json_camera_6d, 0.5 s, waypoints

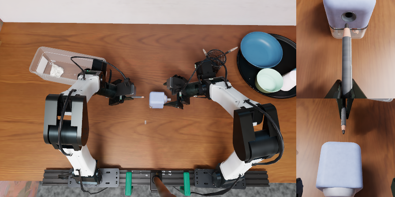R 78 -16 854, -84 15 52, 2 -96 29, 86. L -76 -3 889, 71 25 66, -1 94 -34, 7. Camera 895, 1 -33 -94
{"right": {"position": [0.078, -0.016, 0.854], "rotation": [-0.542, -0.253, -0.802, 0.015, -0.957, 0.291], "gripper": 0.086}, "left": {"position": [-0.076, -0.003, 0.889], "rotation": [0.705, -0.235, -0.670, -0.014, 0.939, -0.344], "gripper": 0.007}}

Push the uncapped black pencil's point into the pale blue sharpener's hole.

{"right": {"position": [0.057, -0.002, 0.878], "rotation": [-0.558, -0.316, -0.767, 0.037, -0.933, 0.358], "gripper": 0.086}, "left": {"position": [-0.076, -0.003, 0.889], "rotation": [0.705, -0.235, -0.670, -0.014, 0.939, -0.344], "gripper": 0.000}}
